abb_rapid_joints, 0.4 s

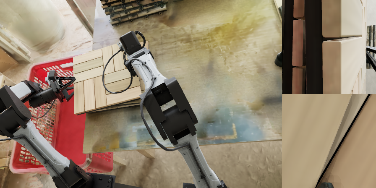R joints 31 130 103 -28 -3 -8, 486 74 75, 46 34 -82, 63 -78 3, 0. L joints 41 134 87 -57 74 20, 397 361 64, 58 -77 -27, 8 -28 96, 75. Camera -4 -213 857, 39 29 -88, 12 -96 -26
T_ROB_R: MoveAbsJ [31.4,130.1,102.7,-28.0,-2.9,-7.5], vmax, fine, tool0;
T_ROB_R: g_MoveTo 0.0;
T_ROB_L: MoveAbsJ [41.2,133.9,87.2,-57.2,73.6,20.4], vmax, fine, tool0;
T_ROB_L: g_MoveTo 74.9;

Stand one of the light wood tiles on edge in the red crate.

T_ROB_R: MoveAbsJ [33.7,130.6,103.2,-28.0,-4.6,-7.6], vmax, fine, tool0;
T_ROB_L: MoveAbsJ [41.2,133.9,87.2,-57.0,73.6,20.4], vmax, fine, tool0;
T_ROB_L: g_MoveTo 74.4;
